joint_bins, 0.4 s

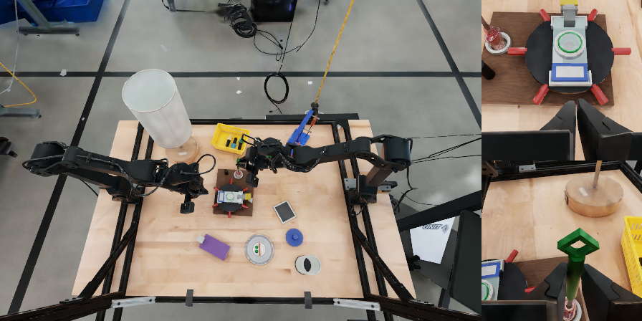R joints -11 101 56 14 -1 1, 98 19 137, 16 83 -54, 98 -19 0, 10. L joints 0 70 32 -12 1 1, -8 146 102, -2 -65 -76, -100 2 1, 0. Camera -253 6 932, 41 1 -91, 1 -100 -1

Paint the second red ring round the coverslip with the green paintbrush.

139 121 133 118 137 135 0 128 128 128 128 128 128 0
